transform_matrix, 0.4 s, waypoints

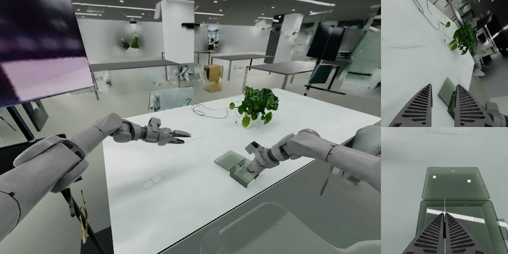R 655 -258 30, 42 32 -85, 62 -78 1, 1. L 749 48 189, 46 -77 -44, -23 -58 78, 56. Base. Camera 45 24 671, 87 -1 -50, -1 -100 0
right matrix: 0.661 0.621 0.421 0.655 0.531 -0.784 0.322 -0.258 0.530 0.010 -0.848 0.030; gripper: 0.001
left matrix: 0.861 -0.227 0.455 0.749 0.256 -0.581 -0.773 0.048 0.439 0.782 -0.442 0.189; gripper: 0.056
base: 0.000 0.000 0.000

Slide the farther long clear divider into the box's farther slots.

right matrix: 0.661 0.621 0.421 0.655 0.530 -0.784 0.324 -0.257 0.531 0.009 -0.847 0.027; gripper: 0.000
left matrix: 0.861 -0.227 0.455 0.749 0.255 -0.581 -0.773 0.048 0.440 0.781 -0.443 0.189; gripper: 0.057
